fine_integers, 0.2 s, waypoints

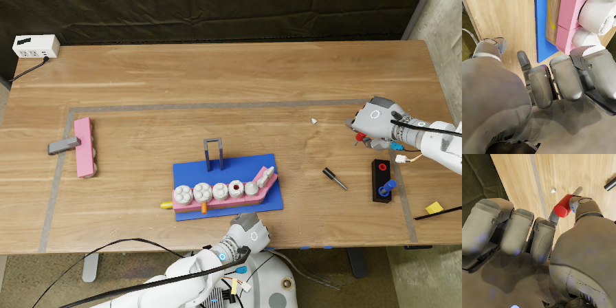R 521 -352 213, 27 -26 -93, -87 -48 -12, 17, tips -60 -151 225, -58 -177 226, -31 -146 129, -10 -149 126, 9 -156 117. L 321 -63 45, 39 10 -92, 64 -74 19, 20, tips -49 149 217, -48 179 218, -20 149 122, 1 151 118, 20 157 110. Camera 107 0 1036, 42 -2 -91, -6 -100 0
52111,-35192,21275,25706,-15508,5690,1660,-6038,-15144,22497,-5757,-17735,22620,-3060,-14629,12912,-990,-14881,12576,933,-15564,11738,32090,-6323,4506,28221,11074,6278,2043,-4880,14941,21654,-4817,17887,21797,-1994,14946,12159,88,15132,11801,2014,15725,10984

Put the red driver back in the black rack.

50119,-46881,13277,22756,-18919,4492,0,-6042,-15137,22502,-5752,-17726,22617,-3061,-14630,12911,-997,-14894,12560,933,-15565,11738,32103,-6300,4532,28232,11061,6269,2306,-4864,15004,21631,-4812,17874,21793,-1994,14946,12158,87,15133,11800,2014,15725,10983
